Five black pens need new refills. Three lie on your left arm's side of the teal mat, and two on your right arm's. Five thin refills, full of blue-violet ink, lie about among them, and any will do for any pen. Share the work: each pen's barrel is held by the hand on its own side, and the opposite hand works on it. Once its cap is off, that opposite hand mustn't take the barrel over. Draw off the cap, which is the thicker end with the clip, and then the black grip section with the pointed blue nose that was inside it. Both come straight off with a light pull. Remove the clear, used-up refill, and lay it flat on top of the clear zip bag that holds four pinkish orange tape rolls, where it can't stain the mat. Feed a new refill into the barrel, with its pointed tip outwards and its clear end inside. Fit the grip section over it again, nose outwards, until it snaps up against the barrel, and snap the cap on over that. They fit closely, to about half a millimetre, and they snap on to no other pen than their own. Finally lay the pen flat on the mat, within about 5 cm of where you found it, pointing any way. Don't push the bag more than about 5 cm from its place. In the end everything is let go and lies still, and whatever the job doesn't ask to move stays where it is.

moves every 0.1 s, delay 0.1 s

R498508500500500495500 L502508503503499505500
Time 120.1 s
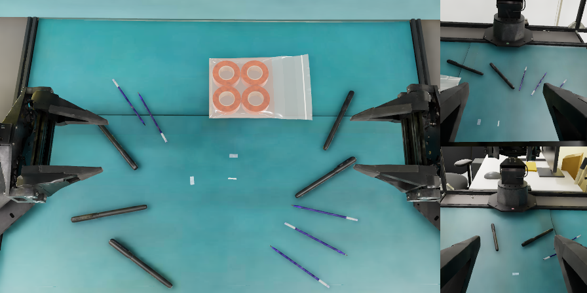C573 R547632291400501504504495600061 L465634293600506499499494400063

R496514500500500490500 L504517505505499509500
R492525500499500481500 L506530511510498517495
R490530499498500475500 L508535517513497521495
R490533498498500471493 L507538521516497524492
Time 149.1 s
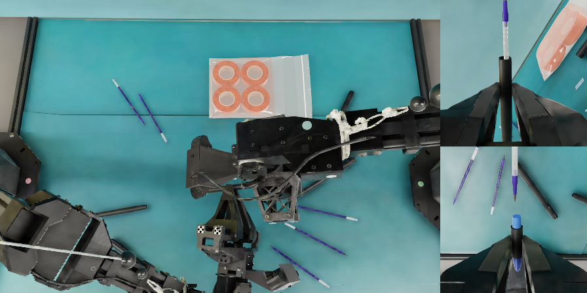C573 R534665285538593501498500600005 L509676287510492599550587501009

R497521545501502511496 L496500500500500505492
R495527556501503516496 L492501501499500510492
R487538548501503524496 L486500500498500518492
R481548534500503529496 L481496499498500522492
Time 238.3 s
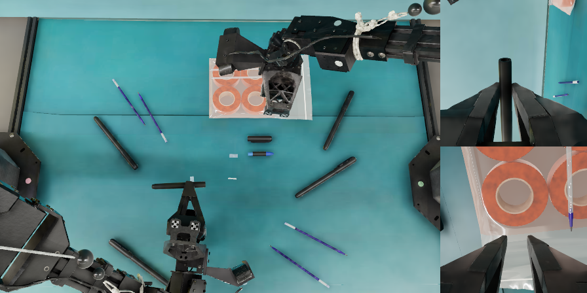C573 R531693332493600501513500599016 L491676288511500599500600500009

R519501425500509498500 L497501498
R519502425500509498500 L496502498
R520502425500508498500 L497501498
R520503425500508498500 L497501497
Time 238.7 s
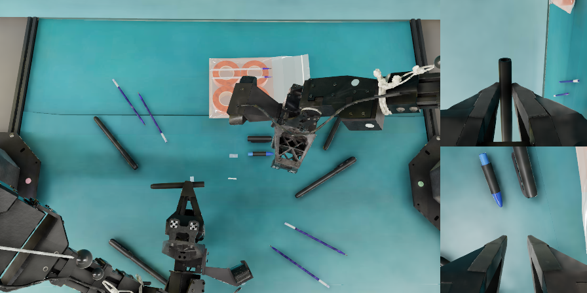C573 R537693307495600501528500596016 L491676288512500599499600500009

R521503426500508498500 L498501498
R521504427500508497500
R521504429500508497500
R519506442500506497500
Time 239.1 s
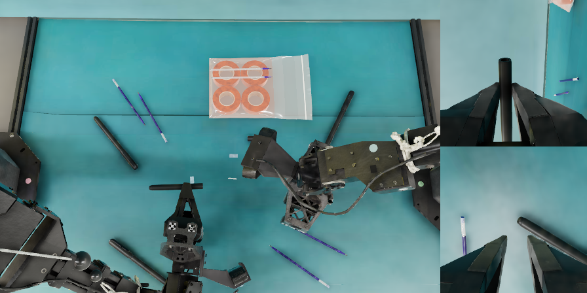C573 R542694281498600501542500591016 L490676288512500599499600501009

R517507453500504498500
R511511474
R507516488
R506514497
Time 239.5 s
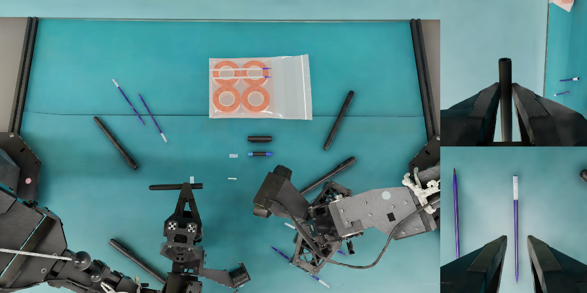C573 R545696267498600501547500588016 L490676288512499599499600501009

R505509499
R506506499501498498500
R506505499501498498500
R506505499
R506505499501498498500
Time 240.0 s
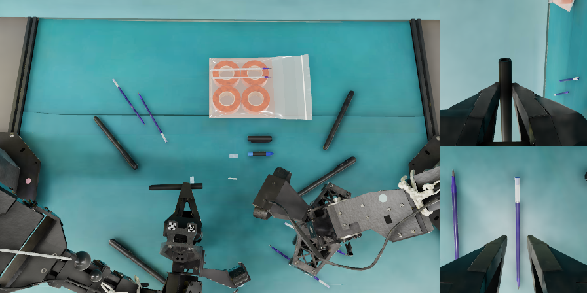C573 R545698266498600501547500588016 L490676288512499599499600501009

R504504499
R503503499
hold
hold
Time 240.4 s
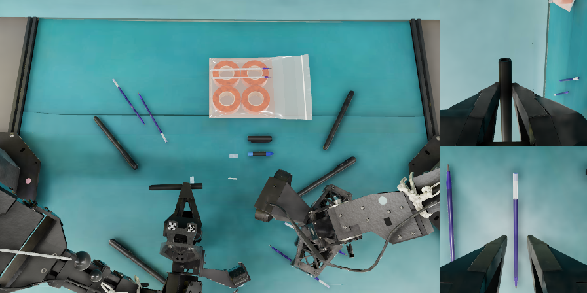C573 R547699266499600501546499589016 L490676288512499599499600501009

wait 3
R499504500500501499500
R498506500
R497507499500502500500
R496504499
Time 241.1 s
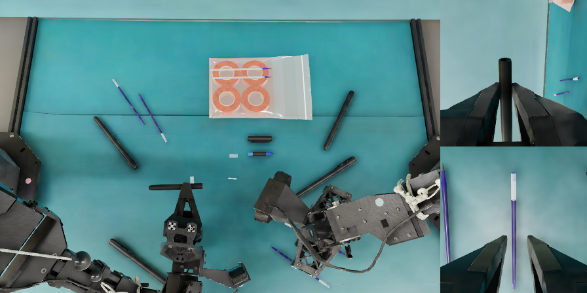C573 R547701266501600502546498589016 L490676288512499599499600501009

R497504499
R497505500
R498507500
R500506500
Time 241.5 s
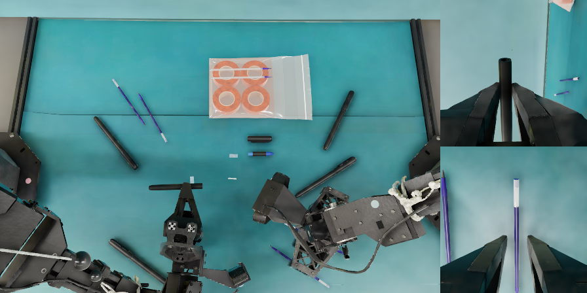C573 R546703266500600502547498588016 L490676288512499599499600501009

R500503500
hold
hold
R500501500500501500484
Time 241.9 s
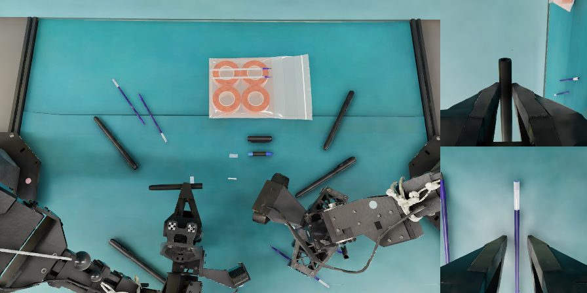C573 R546703266500600502547498588016 L490676288512499599499600501009

R500500500500501500484
R500501501500501500494
hold
hold
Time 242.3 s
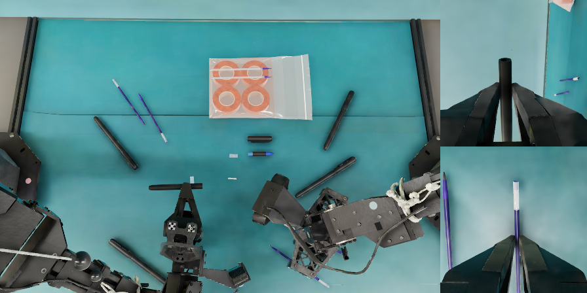C573 R546703266500600501547499588002 L490676288512499599499600501009

hold
R500486502
R500473502
R489461510499492500499
R476454516498483502499
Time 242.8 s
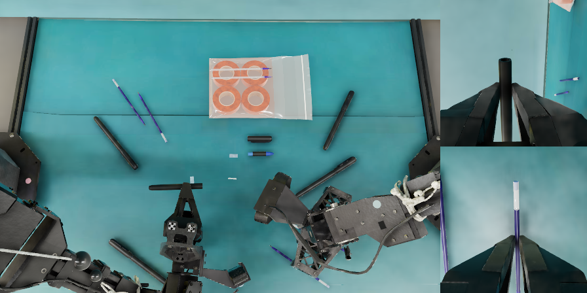C573 R547700266503600502545497589002 L490676288512499599499600501009

R467456526498476502499
R462459530498473502499
R458462531499473502499 L510500500
R458467532499474501499 L519500501
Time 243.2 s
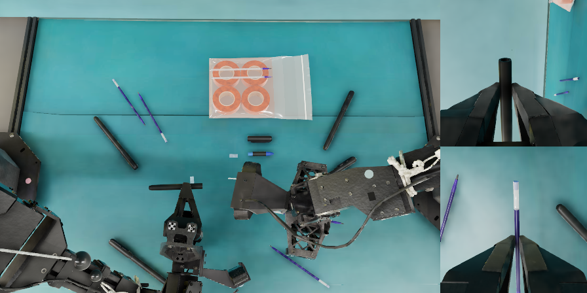C573 R538687275503600502515498599002 L490676287512499599499600501009

R457474529499484501499 L523501501
R456478524499495502499 L521504504
R464484516 L513505504
R472487509 L507505504
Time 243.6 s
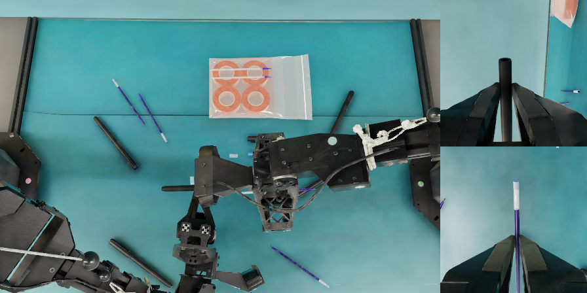C573 R525681284504600502497499600002 L496675287513500599500600500009

R483491503 L504506502
R490492502 L503506502
R493492502 L503506502
R495492502 L503506502
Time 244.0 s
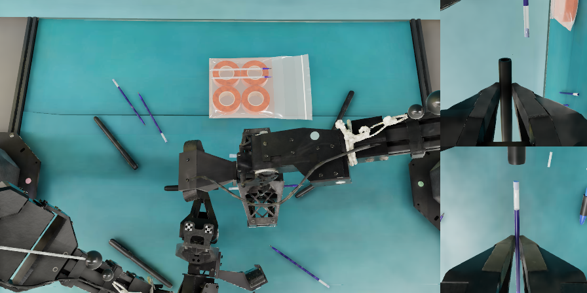C573 R521680285504600501497499600002 L497675287513500599500600500009

R495492502 L502505503
R496493502 L501503503
R497495500
R499496500
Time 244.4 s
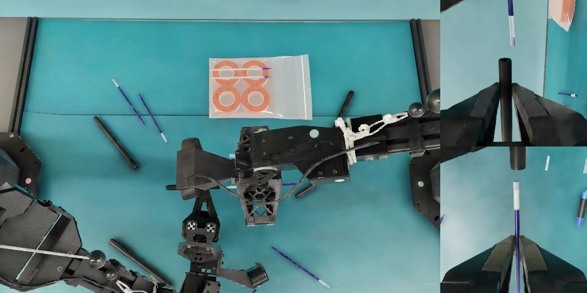C573 R520679286502600501497499600002 L497676288512500599499600501009

R499496500
R500497500
R500497500
R500498500
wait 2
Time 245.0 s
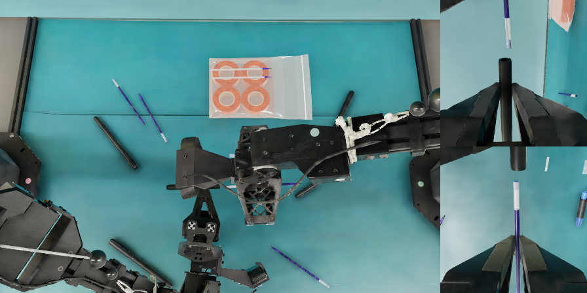C573 R519678286502600501497499600002 L497676288512499599499600501009

R499498500
hold
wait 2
R497500501
R495500501
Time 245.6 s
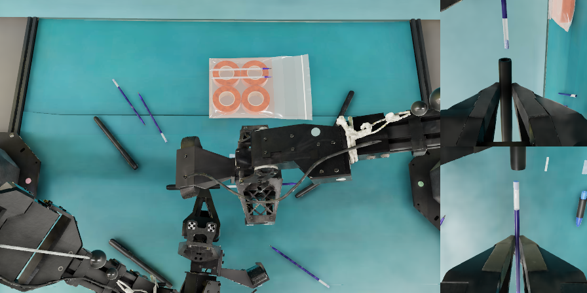C573 R519678286501600501497499600002 L497676288512499599499600501009

R497502501
R499504500
R500505501
R500506501
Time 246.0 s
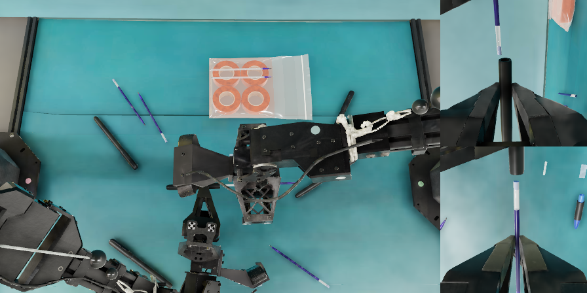C573 R518677286500600501498499600002 L497676288512499599499600501009

R500505500
R500506500
R501504500
R500502500
hold
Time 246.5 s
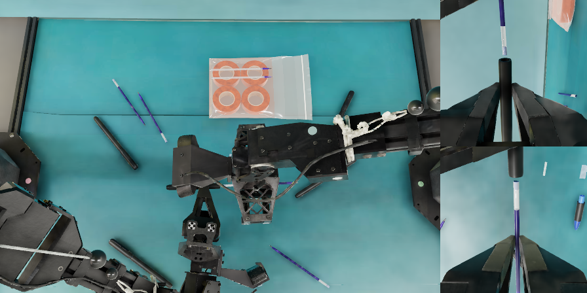C573 R518678286501600501497499600002 L497676288512499599499600501009

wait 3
R498500500
R497500500500500501499
R496500500500500502499
R495500499500500503499
R496500499
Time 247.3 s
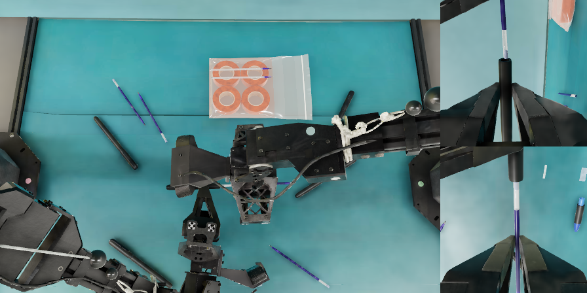C573 R517678286500600501497499600002 L497676288512499599499600501009

R497500500
R497500499500500502499
R497500500
R495500499
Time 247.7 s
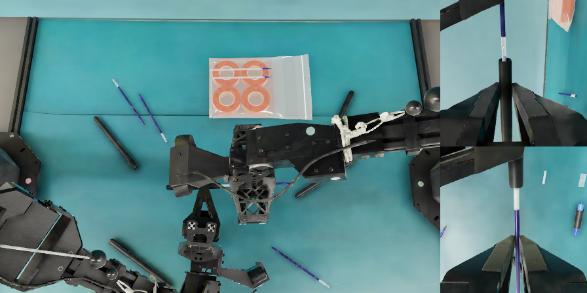C573 R516678286498600501497499600002 L497676288512499599499600501009

R494501499
R492500500
R493501500
R492500499
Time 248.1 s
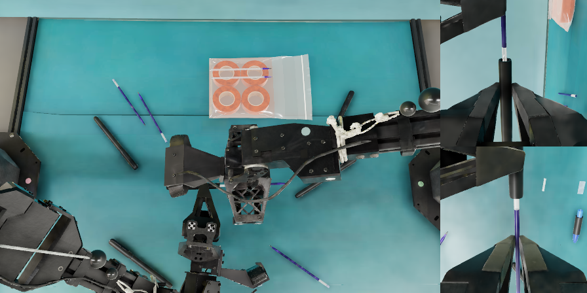C573 R514678286497600501497499600002 L497676288512499599499600501009

R492500500
R494500500
R494501500
R493500499
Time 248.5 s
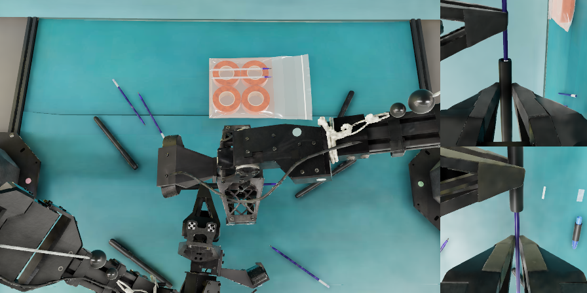C573 R511678286497600501497499600002 L497676288512499599499600501009

R492500499
R495500499
R497500499
R499499500
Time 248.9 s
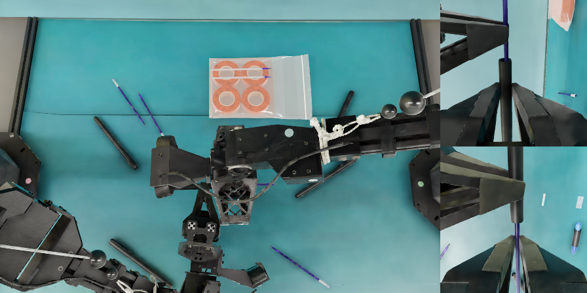C573 R509678286497600501497499600002 L497676288512500599499600501009

hold
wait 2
R501500500500500500514
R500499500500500500509
R500499500500500500505
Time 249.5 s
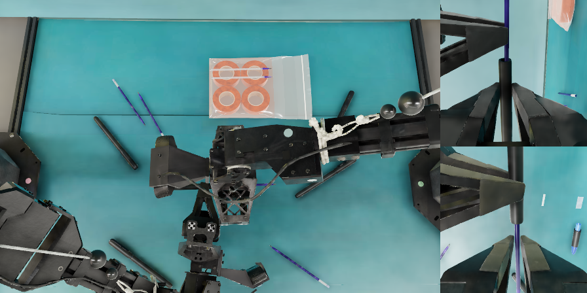C573 R509678286497600501497499600008 L497676288512500599499600501009

hold
hold
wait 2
R509503500500500503500
R517504500500500507500
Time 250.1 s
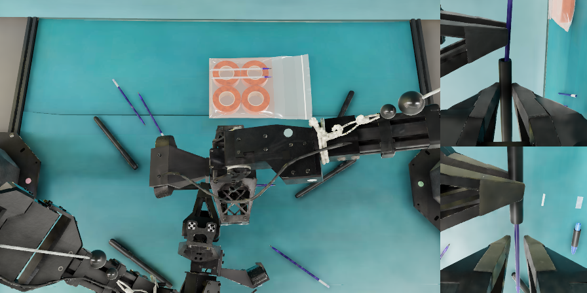C573 R509679286497600501497499600010 L497676288512499599499600501009

R523503500499500509500
R524500500499499511500
R521501500500499508500
R517500500500500506500
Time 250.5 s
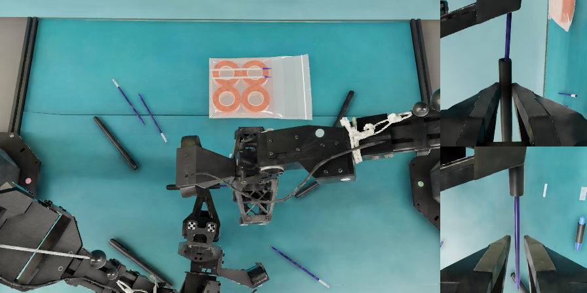C573 R516681286488599501497499600010 L497676288512499599499600501009

R510499500500500504500
R506499500
R504499499499500501490
R503499499499500500490
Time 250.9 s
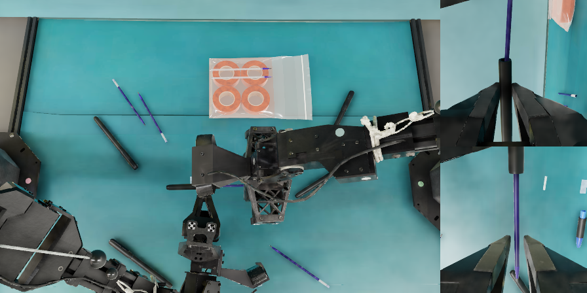C573 R518681286484599501497499600006 L497676288512499599499600501009

R503498500
R503498500
R503499500
R501499500
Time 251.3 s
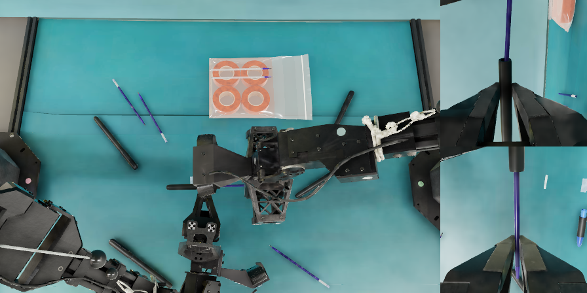C573 R519681286484599500496499600001 L498676288513499599499600501009

R492499500500500499500
R483497499501500498500
R483498499
R482501499
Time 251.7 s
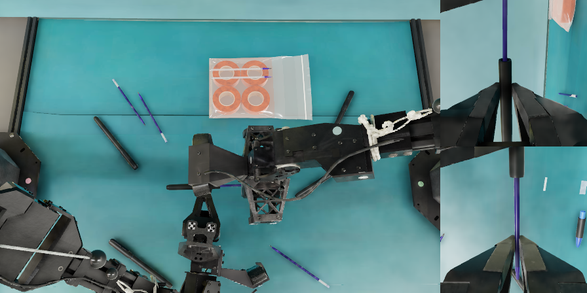C573 R517680286485599500496499600001 L497676288512499599499600501009

R482501499500500498500
R483502498
R485502498
R489501498500500499500
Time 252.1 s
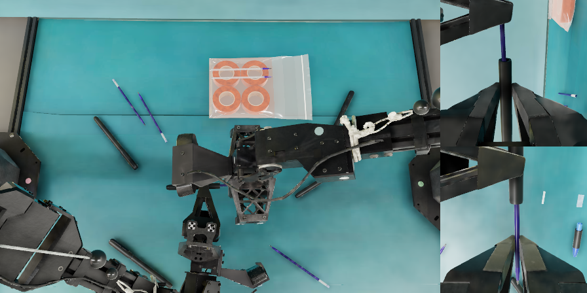C573 R512679286487599501496499600001 L497676288512499599499600501009

R489502499
R489502498500500498500
R488501498
R487501498
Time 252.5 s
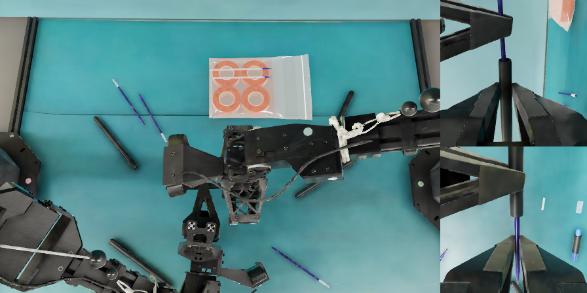C573 R510679286489599501496499600001 L497676288512499599499600501009

R491501499
R494502499
R495501499
R495502499
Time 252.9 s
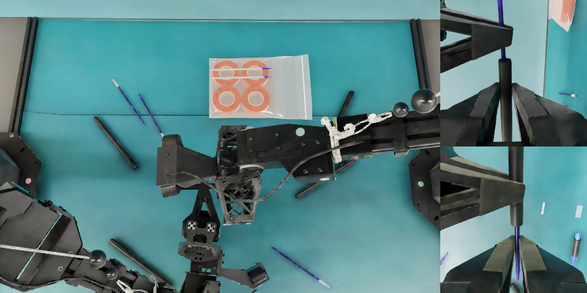C573 R508679286489599501496499600001 L497676288512499599499600501009

R495501499500500500514
R495501499500500500512
R497502499500500500508
R500503499
R500502499
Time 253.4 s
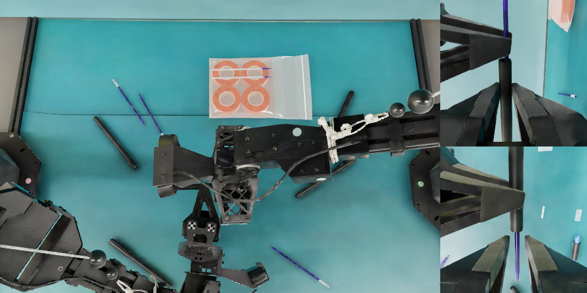C573 R507679286489599501496499600012 L498676288513500599499600501009

hold
hold
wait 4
R501489500500500499507
R501478501500501499507
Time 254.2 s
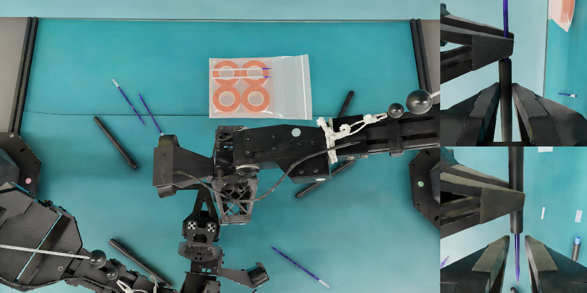C573 R507679286489599501496499600013 L498676288513500599499600501009

R500478520500501500506
R499483539
R515501551 L491500499
R532517552500503502500 L481499499
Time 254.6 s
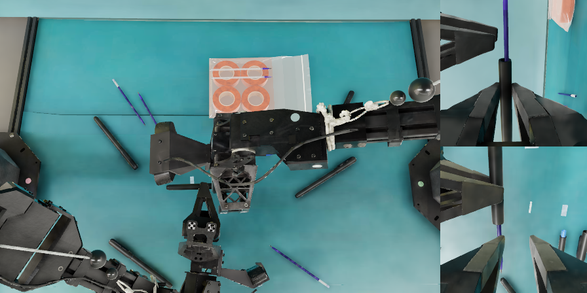C573 R508676293491600500496499600020 L497677288512499599499600501009

R545532538500503503500 L478499499
R550540527500503503500 L480495497
R536541515 L488495497
R521540507 L494495498
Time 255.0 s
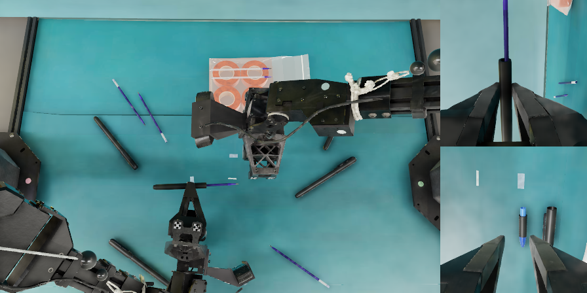C573 R521688306489599501499499600020 L491677288512499599498600501009

R509530502 L497495499
R506525500 L498495499
R506516500 L499495500
R506509500 L498496499
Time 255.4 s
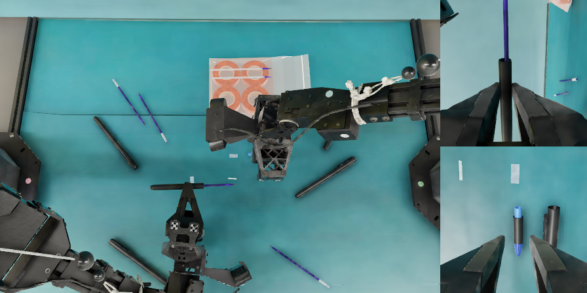C573 R524697307487599501499499600020 L490677288512499599498600501009

R505506501 L499497499
R505505500 L499498498
R505504500
R504503501
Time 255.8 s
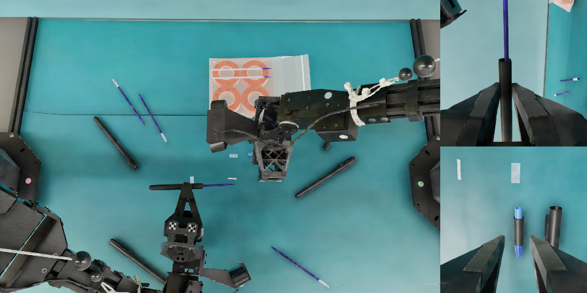C573 R524698307487599501499499600020 L490676288512499599499600501009

R502502501
hold
hold
hold
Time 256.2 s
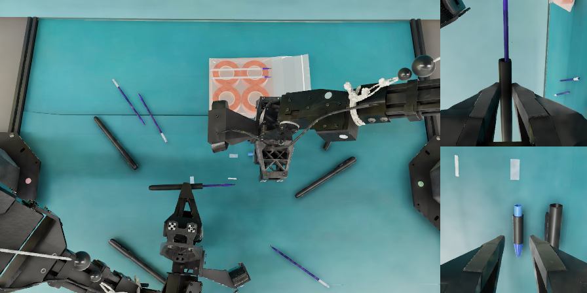C573 R525699307488599501499499600020 L490676287512499599499600501009

hold
R501504501
R501507501
R500508501
R499508500
R499508501
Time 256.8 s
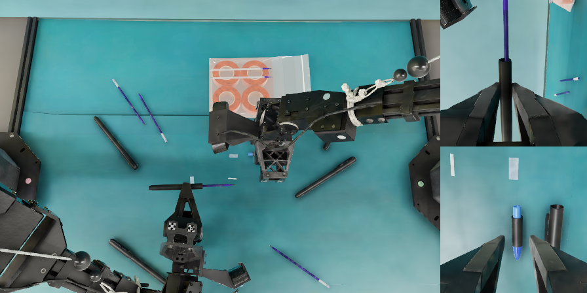C573 R525701307488599501499499600020 L490676287512499599499600501009

R499507500
R499504500
hold
hold
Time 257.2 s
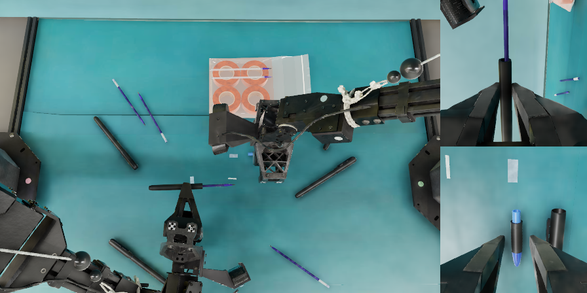C573 R525703307488599501499499600020 L490676287512499599499600501009

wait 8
R500500500500500500480
R500500499500500500480
R500500500500499500491
R500500500500499500495
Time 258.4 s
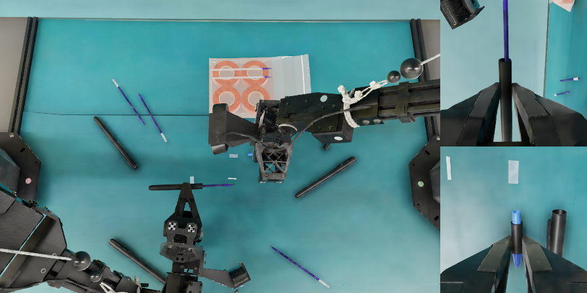C573 R525703307488599500499499600006 L490676287512499599499600501009

R500500500500500500495
R500500500500500500495
R501489500
R500477500
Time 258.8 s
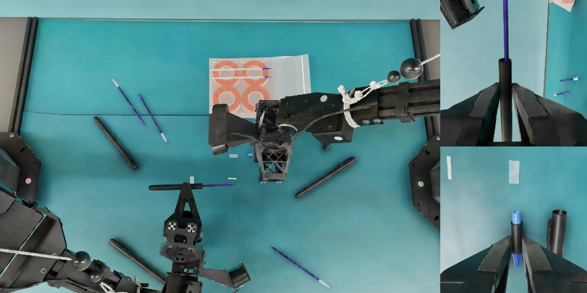C573 R525703307488599500499499600006 L490676287512499599499600501009

R504459490
R506443479500499504495
R508440463500498505495 L510500501
R510446451500497504495 L519501501
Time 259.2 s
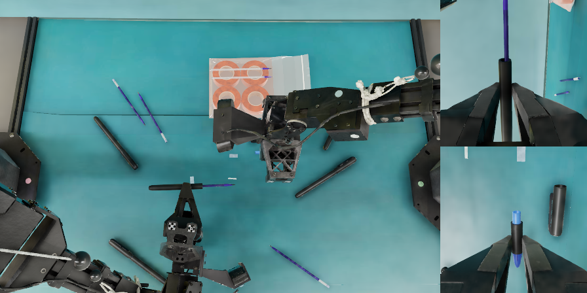C573 R528692304489599500500500600006 L490676287512499599499600501009

R506462452500497503495 L523501501
R500474458500497502495 L522504503
R494484473 L514506504
R488487484 L508506502
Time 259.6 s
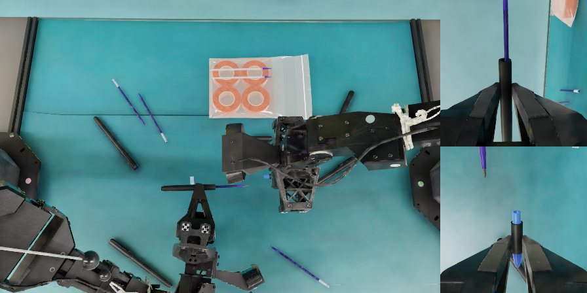C573 R530682290488599500497499600006 L496675287513500599500600500009

R488488492 L504506501
R492493495 L503505501
R495495496 L503506502
R496495495 L504506502
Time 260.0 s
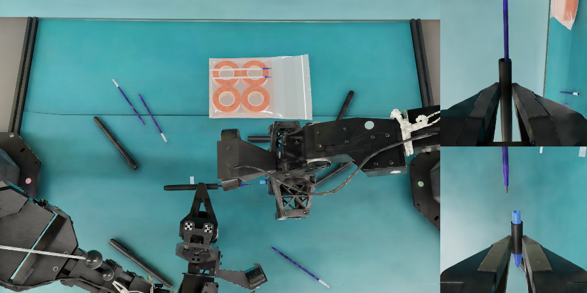C573 R528680288487599500497499600006 L497675287513500599500600500009

R496495496 L503504501
R496495495 L502502501
R497496497
R498498498
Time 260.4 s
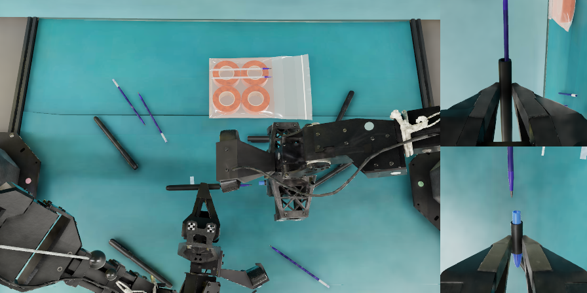C573 R528679287486599500497499600006 L497676287513500599499600501009

R499499499
hold
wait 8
R497500500
R494500499
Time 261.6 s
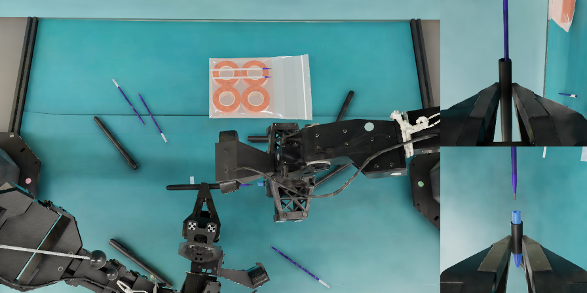C573 R527679287486599500497499600006 L498676287513500599499600501009

R493500499
R493500499
R493501499
R493501499
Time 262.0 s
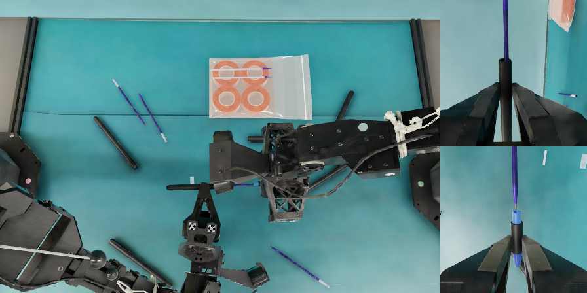C573 R525679287486599500496499600006 L498676287513500599499600501009

R493501500
R492500500
R493501500
R493501500
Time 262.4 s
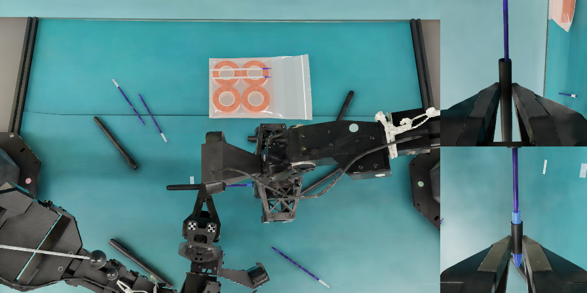C573 R522679286486599500496499600006 L498676287513499599499600501009

R492500500
R493500500
R493500500
R493500500
